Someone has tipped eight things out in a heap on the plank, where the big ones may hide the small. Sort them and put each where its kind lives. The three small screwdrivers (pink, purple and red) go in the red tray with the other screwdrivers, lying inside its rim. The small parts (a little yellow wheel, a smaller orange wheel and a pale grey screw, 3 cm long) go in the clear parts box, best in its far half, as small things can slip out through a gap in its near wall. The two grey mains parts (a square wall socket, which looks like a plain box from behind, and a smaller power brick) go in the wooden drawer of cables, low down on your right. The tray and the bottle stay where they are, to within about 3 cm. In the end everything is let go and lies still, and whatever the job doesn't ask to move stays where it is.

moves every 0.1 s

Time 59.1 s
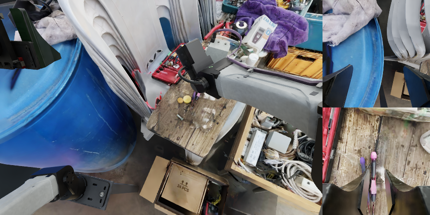C562 R527632336526569568591505460025 L421566322513558581599501483087

R496521501496499498500
R496519502497500499500
R496518502497500499500
R496518502497500499500
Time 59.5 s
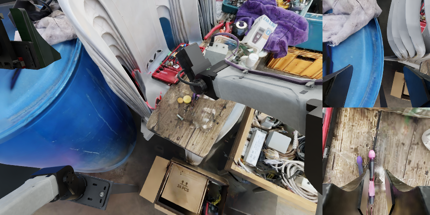C562 R528635335527570566592503460025 L421566322513558581599501483087

R495517503
R496514503
R495511503
R495510503
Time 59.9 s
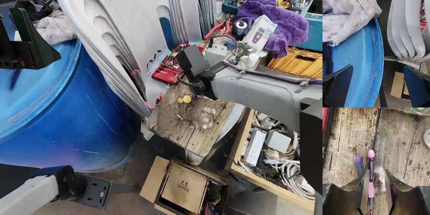C562 R528637335527570566592502460025 L421566322513558581599501483087

R495510503
R495510503
R496509501
R498506500
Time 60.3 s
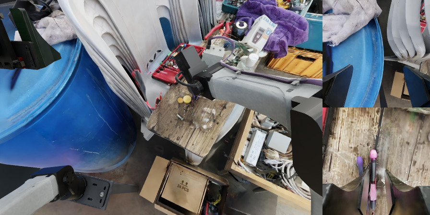C562 R527639336527571565592501460025 L421566322513558581599501483087

hold
hold
hold
hold
hold
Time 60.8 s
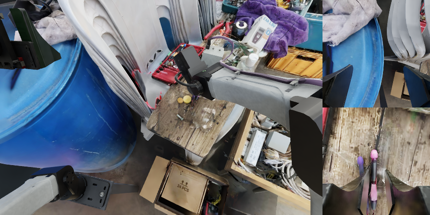C562 R527639336527571565592501460025 L421566322513558581599501483087

R500501500500500500474
R500500500500500500474
R500500500500500500487
R500500500500500500489
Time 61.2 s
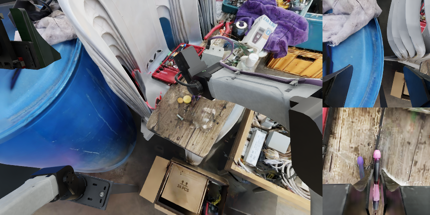C562 R527639336527571565592502460011 L421566322513558581599501483087

R500500500500500500489
R500500500500500500489
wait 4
R500490501502500501490
R499479502504500503490
R495465511506502507490
R492451521509504512490
R486443534512506518490
R484446538513507521490
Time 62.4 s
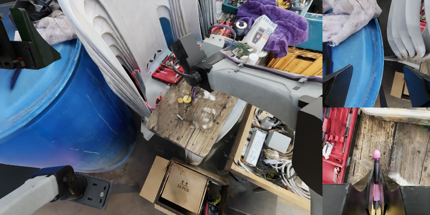C562 R521628344522566572590516458011 L421566322513558581599501483087

R489460539511508522490
R492477538509508522490
R495496526504505516490
R493506528503505516490
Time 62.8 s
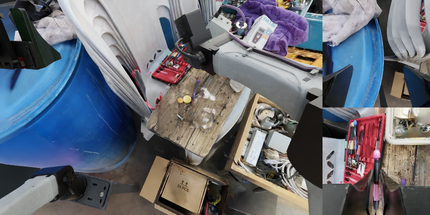C562 R518620355516562577581536454011 L421566322513558581599501483087

R490504535506505517490
R490497536507504517490
R495500538508504516490
R496504540508504515490
